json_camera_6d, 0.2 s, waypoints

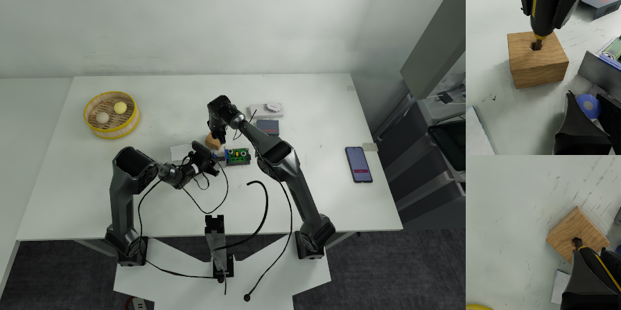R -67 -85 1068, -12 33 94, 34 90 -27, 23. L -76 10 1090, 53 -32 78, 78 55 -30, 24. Camera 972, 1 -50 -87
{"right": {"position": [-0.067, -0.085, 1.068], "rotation": [0.933, -0.289, 0.216, 0.342, 0.900, -0.271], "gripper": 0.023}, "left": {"position": [-0.076, 0.010, 1.090], "rotation": [0.337, -0.771, -0.540, 0.777, 0.552, -0.304], "gripper": 0.024}}

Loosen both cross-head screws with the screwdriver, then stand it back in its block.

{"right": {"position": [-0.067, -0.085, 1.068], "rotation": [0.933, -0.289, 0.216, 0.342, 0.899, -0.272], "gripper": 0.000}, "left": {"position": [-0.076, 0.010, 1.090], "rotation": [0.335, -0.772, -0.541, 0.777, 0.551, -0.305], "gripper": 0.000}}
